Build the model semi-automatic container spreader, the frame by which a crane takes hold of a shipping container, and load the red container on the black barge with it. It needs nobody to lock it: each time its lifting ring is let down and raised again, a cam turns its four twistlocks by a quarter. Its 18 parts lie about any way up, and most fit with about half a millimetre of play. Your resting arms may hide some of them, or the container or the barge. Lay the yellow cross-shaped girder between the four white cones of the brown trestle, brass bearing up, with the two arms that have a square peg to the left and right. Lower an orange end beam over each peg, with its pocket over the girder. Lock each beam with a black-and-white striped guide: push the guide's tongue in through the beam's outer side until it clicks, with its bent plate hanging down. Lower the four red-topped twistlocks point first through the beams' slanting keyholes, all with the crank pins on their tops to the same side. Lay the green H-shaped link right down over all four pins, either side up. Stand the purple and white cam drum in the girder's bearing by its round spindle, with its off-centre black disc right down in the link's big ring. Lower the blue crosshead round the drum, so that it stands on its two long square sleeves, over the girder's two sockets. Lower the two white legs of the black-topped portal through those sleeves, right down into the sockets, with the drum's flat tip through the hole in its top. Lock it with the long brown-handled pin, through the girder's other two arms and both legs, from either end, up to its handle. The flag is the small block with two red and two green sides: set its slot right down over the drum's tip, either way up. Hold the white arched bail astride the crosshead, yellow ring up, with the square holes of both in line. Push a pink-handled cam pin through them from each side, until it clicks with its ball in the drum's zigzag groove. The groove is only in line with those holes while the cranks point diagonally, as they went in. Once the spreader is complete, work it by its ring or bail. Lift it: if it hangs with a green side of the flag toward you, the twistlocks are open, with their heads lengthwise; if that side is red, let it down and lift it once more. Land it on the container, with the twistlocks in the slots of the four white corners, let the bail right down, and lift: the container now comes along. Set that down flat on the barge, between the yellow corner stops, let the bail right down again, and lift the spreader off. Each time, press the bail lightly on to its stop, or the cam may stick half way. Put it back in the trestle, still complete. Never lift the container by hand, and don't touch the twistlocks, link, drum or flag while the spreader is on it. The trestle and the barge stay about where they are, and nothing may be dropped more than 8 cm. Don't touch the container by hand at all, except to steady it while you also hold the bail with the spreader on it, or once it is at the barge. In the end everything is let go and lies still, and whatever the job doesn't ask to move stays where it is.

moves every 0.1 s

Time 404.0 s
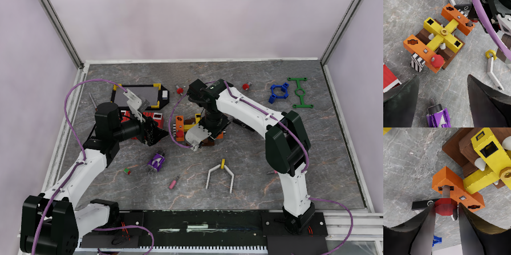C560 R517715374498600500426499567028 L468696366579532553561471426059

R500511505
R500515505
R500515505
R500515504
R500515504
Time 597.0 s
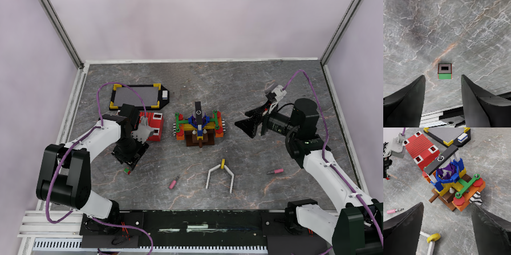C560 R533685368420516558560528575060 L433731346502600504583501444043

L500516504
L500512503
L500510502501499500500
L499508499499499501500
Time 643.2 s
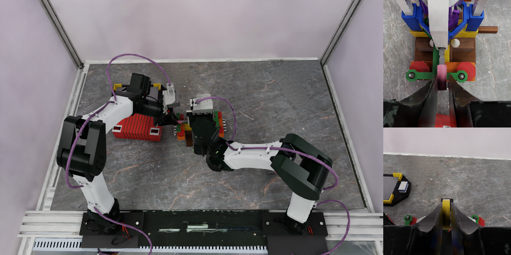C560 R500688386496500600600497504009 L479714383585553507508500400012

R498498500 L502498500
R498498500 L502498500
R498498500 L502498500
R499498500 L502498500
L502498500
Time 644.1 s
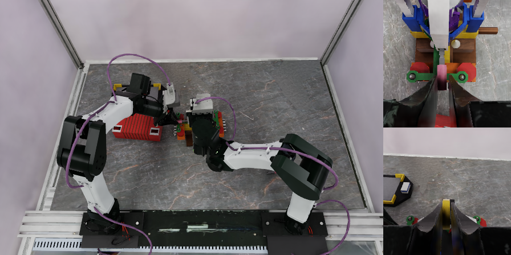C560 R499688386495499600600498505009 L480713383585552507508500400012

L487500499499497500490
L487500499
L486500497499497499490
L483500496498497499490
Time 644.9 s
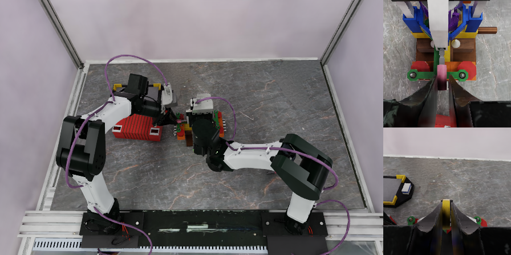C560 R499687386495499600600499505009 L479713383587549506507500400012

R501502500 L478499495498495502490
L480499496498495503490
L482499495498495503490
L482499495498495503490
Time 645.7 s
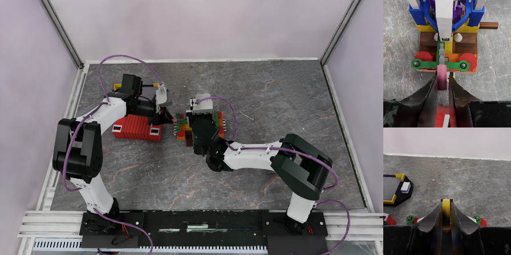C560 R499688386495500600600498505009 L475712383587549510510501401012

L494505495497498503490
L497508496497499503490
L497507499498499503490
L498504501
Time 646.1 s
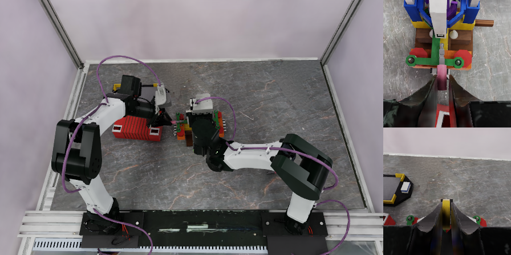C560 R499688386495500600600498505009 L474712381586550509511499401012

L498503502
L499502503
L500501502
L501501502
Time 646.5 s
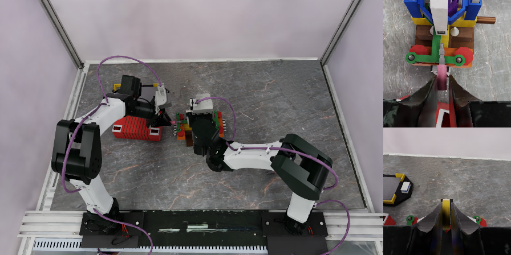C560 R499688386495500600600498505009 L473713381585552509512499401012

L501500502
L501500502
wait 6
R502500501 L503500501
R503500502499501499500 L504501501
R503498502 L507500502501502500490
R504497502500501500500 L509500502
R503497502 L508500502
R503496502 L509499501501502500490
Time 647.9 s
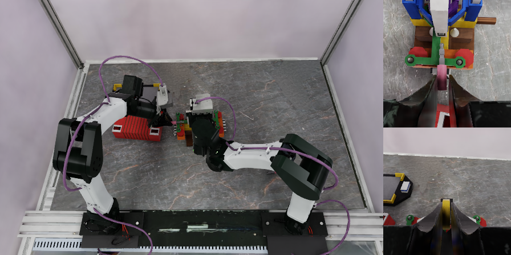C560 R499688386495500600600498505009 L474714382585552508511498401012

R503496502 L508498503
R503496502 L507498503
R503496502 L505499503
R503496502 L503499502
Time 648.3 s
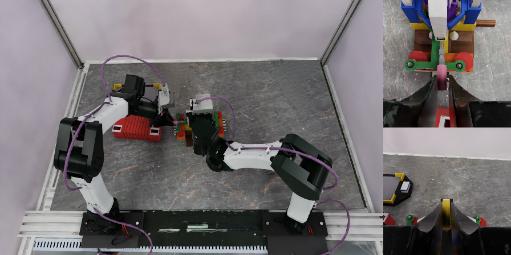C560 R499688386495500600600498505009 L476713382585552507509499400012

R502496501 L503499502
R501497500 L503499502
R501497500 L503499502
R501497500 L502499502
R501497500 L501499502
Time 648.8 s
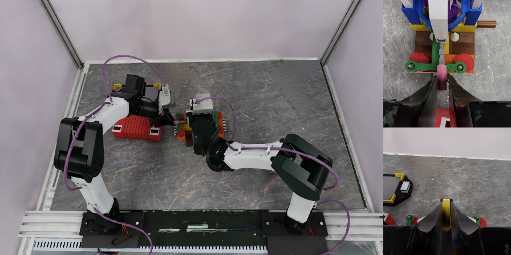C560 R499688386495500600600498505009 L476713382585552508509500400012

R501497501
hold
hold
hold
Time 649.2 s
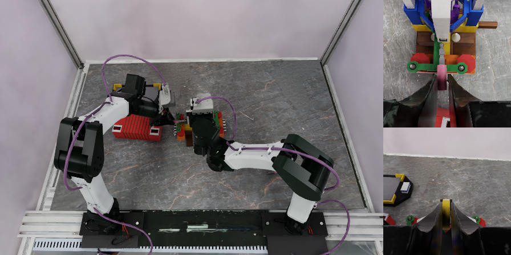C560 R499687386495500600600498505009 L476713383585552508510500400012

hold
L501499500501501500490
L502499501
L506499500
L508500500501502500490
L507501499
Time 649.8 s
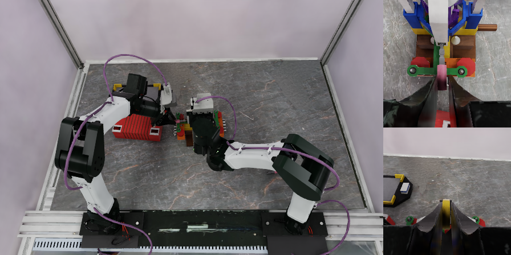C560 R500687386495500600600498505009 L478713383585552507508501400012

L506501500500502500490
L506500501500502500490
L507500501
L508500500500503500490
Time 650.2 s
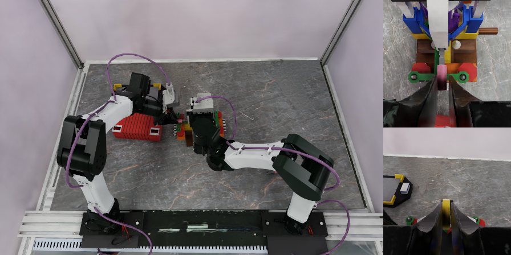C560 R500687386495500600600498505009 L480713383585552506506501400012

L505500499
L502500500
hold
hold
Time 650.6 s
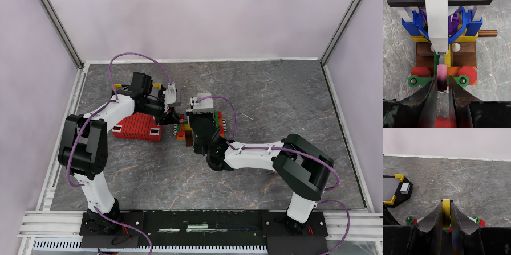C560 R500687386495500600600498505009 L481713383585552505505501400012

hold
L504500500
L507500500
L507500501501502500490
L508500501
L508500501501502500490
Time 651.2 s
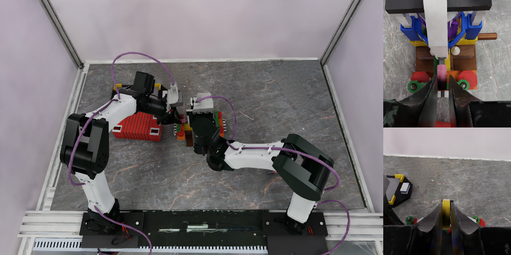C560 R500687386495500600600498505009 L483713383586552504504501400012

L506500501
L507500501
L507500501501502499490
L505500501
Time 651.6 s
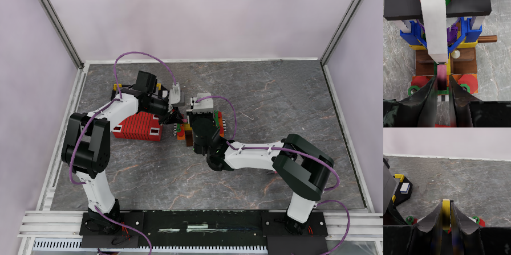C560 R500687386495500600600498505009 L485713383586552503502501400012

L504500501
L502500501
hold
hold
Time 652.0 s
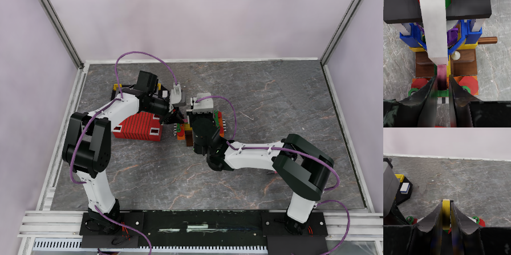C560 R500687386495500600600498505009 L485713384586552502502502400012

R500501500500500500532 L501500500500500500533
R500501500500500500532 L500500500500500500533
R500501500500500500524 L500499500500500500529
hold
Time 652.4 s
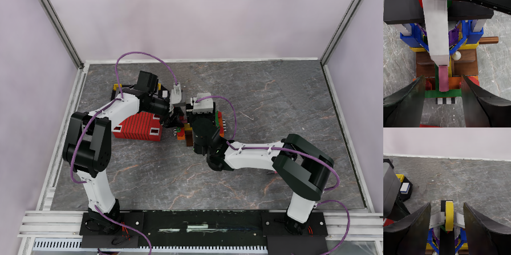C560 R500687386495500600600498505041 L485714384586552502502502400043

R499500493500499500500 L494494499501499500500
R499498486500497500500 L489490500502497499500
R501501473498494496500 L482483501505494500500
R503505461497491493500 L474476503508491500500
R517506447494488482500 L468461494512485504516
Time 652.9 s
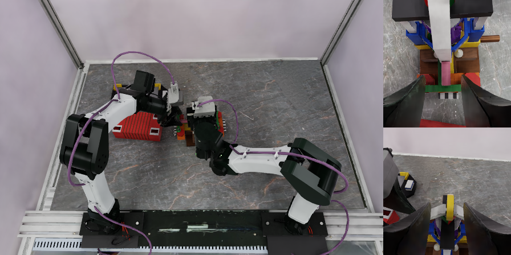C560 R500685380490500600600498510041 L482710384586551507505506400045

R529508440492486473500 L466451486516479508516
R550508454490488461491 L482447469517474510512
R563509470488491453491 L498446458519470511500
R568518485486493447493 L508451449517468504500
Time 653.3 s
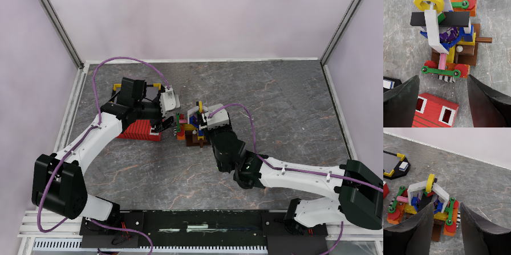C560 R510677367481505598596481520033 L479695376580553529519524405059

R570531491484494442500 L505455449516465498500
R563545498480491441500 L488459455513461487500
R556550502478489443500 L478458460512460479500
R554553503475487446500 L472464466509464473500
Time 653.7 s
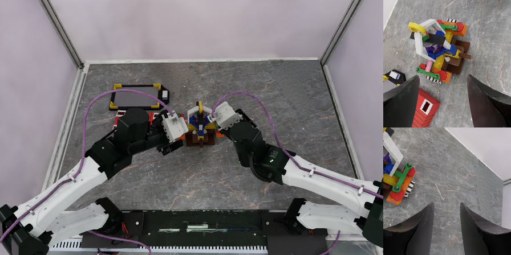C560 R532684368486529595574439529032 L484678352575537555542537417059

R552551501473485449500 L470469472506468470500
R553548494470482454500 L473483483502475476500
R553545488467480457500 L477497490499481483500
R554545478464477462500 L483503500498486490500
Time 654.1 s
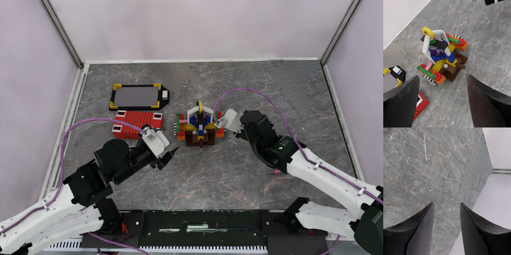C560 R550696369495557582541426554032 L479670341573517567561529426059

R554544470461475466500 L487507505498488495500
R551543458457473473500 L490507508499490497500
R548541448454472479500 L492506507500492498500
R539537436452469489500 L493506507500493498500
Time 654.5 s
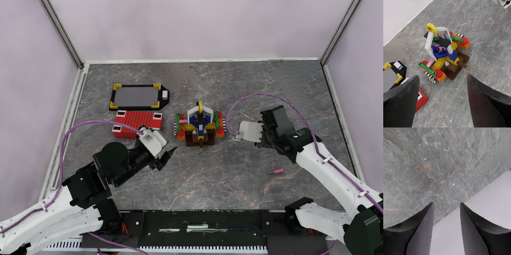C560 R566704363501580560516441579032 L477671342570517570565527429059

R532534427451468498500 L494506506500494498500
R519528425454468509500 L495504505500495498500
R507523428458469518500 L497501503500497499500
R497527452467473525500 L498498502
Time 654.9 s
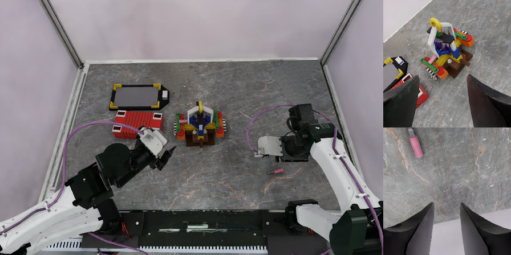C560 R579712345489597521496479598032 L476673343566517573568526432059

R491534476473476529500 L499497501
R491537490478483527500 L500498500
R492533496483489524500
R490518497491493517500
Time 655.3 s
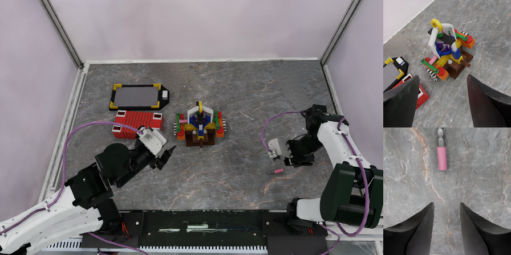C560 R581723343468595497488499599032 L476673343566516573569526432059

R489507497496495512500
R488501495498496508500
R490500493497497507500
R490500492496498506500
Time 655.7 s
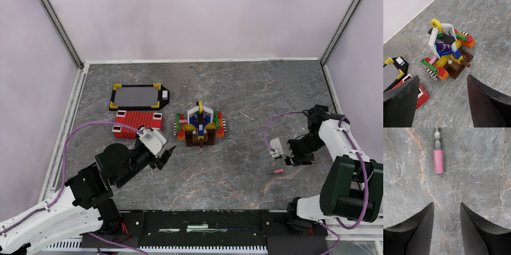C560 R580724344464593497485497599032 L476673343566516573569526432059

R491500491496499506500
R492501491495499505500
R494501491495500504500
R496501491495500503500
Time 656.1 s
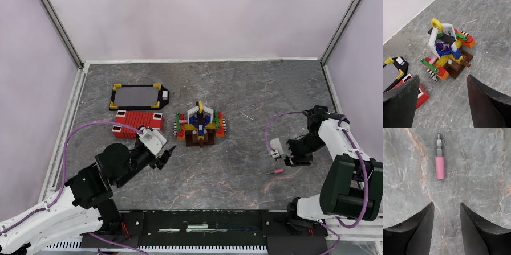C560 R579724344460592495484498599032 L476673343566516573569526432059

R498500494497500501500
R499500496
hold
hold
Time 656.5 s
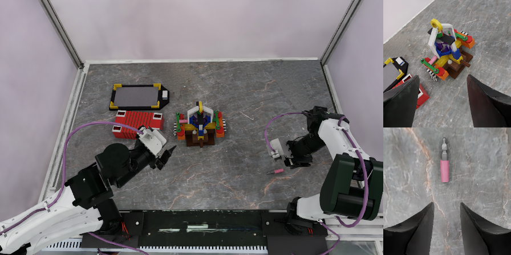C560 R578724342459591493484500599032 L476673343566516573568526432059

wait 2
R497512506503501500500
R494521510505501500500
R493524512506501500500
R491526507504501500500
R490524505503502500500
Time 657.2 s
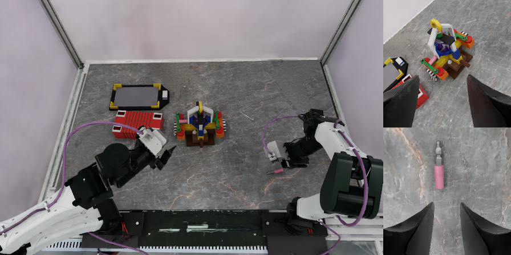C560 R577729344460591496483497599032 L476673343567516573568526432059

R491522502
R491520500501502500500
R493517500500501500500
R493515500
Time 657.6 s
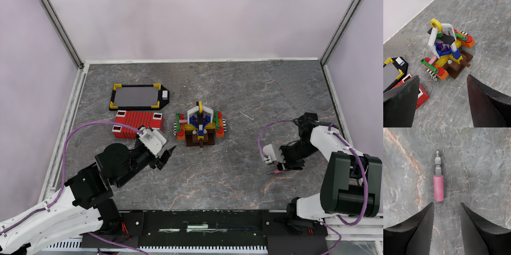C560 R575733343460592497483496599032 L476673343566517573568526432059

R494512497498501501500
R495511494
R495510491496501501500
R495509491496501501500
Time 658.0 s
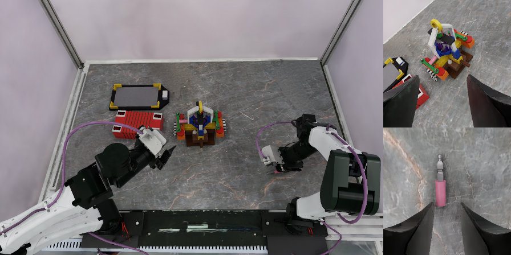C560 R574735343460591495483498599032 L476673343566517573568526432059

R495508493497501501500
R496507494
R496506494
R496506495
R496506495
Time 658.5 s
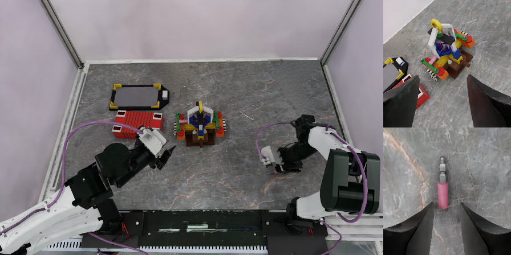C560 R573736342459591494484499599032 L476673343566517573568526432059

R497505496
R499503499
R500502501
hold
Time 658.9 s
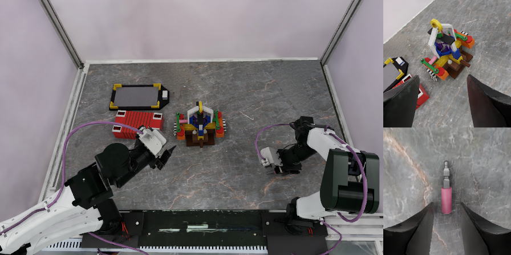C560 R573737341459591493484500599032 L476673343566517573568526432059

hold
R500500500500500500468
R500500500500500500468
R500500500500500500480
